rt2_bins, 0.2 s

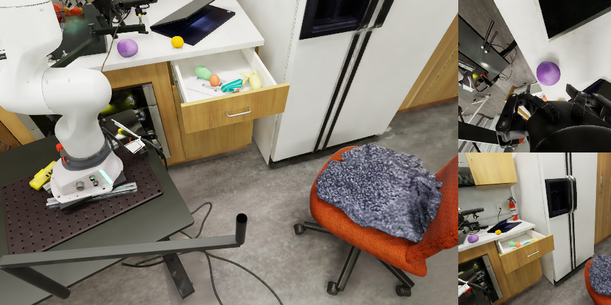R 268 493 241, 22 -23 -95, 60 80 -5, 87. Camera 84 -683 829, 32 54 -78, 86 -51 0

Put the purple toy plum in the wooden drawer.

0 126 130 118 124 132 150 0
